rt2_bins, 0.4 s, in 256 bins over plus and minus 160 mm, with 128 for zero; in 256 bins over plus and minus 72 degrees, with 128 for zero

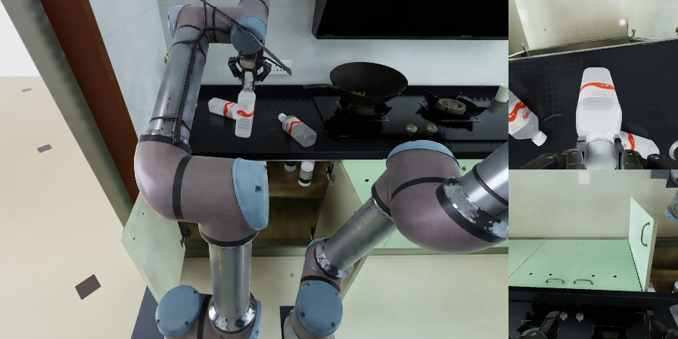R 146 -548 397, 49 -11 -87, 5 99 -10, 88. L 583 -1 236, 36 6 -93, 12 99 11, 31. Camera -255 -2 583, 75 -2 -66, -2 -100 1

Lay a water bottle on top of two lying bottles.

0 128 128 128 128 128 128 0 67 137 75 143 130 106 255
